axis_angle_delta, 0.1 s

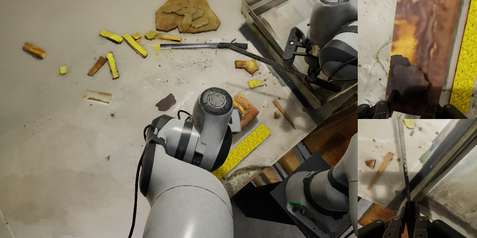R 280 -540 137, -25 -15 -96, 51 -86 0, 17. L 349 -125 80, 0 1 -100, -98 -20 -1, 45. Camera 233 58 943, 24 -19 -95, -61 -79 0

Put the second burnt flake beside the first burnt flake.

right rotation: 0.75 -0.64 0.17 0.1; gripper: 0.0
left position: -0.3 0.1 0.8; rotation: 0.09 0.67 -0.74 0.6; gripper: 4.0
